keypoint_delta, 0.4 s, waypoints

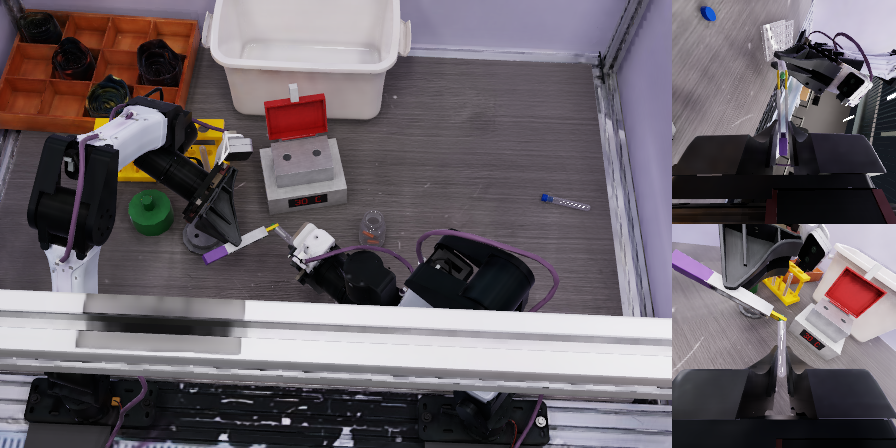R -59 1188 645, -71 11 70, 65 -30 70, 11. L -155 1152 641, 81 40 -42, 36 -92 -18, 15. Camera 1284, 0 87 50, 100 0 0

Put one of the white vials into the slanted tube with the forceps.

R500500500507497507493503493 L482495486499504501501496499
